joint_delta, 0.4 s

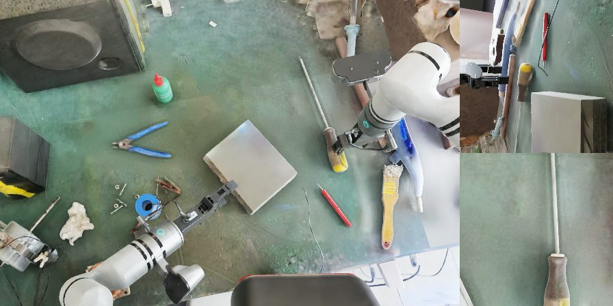R joints 61 85 -113 -71 -112 -101 207, 373 -200 74, -1 -1 -100, 23 -97 0, 51. L joints 16 -90 129 115 106 19 -38, 280 65 65, 57 -69 -45, -28 35 -89, 63. Camera 120 59 912, 28 -1 -96, -3 -100 0

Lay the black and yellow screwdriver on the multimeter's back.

R500500500500500500500501 L526540478551498511481501
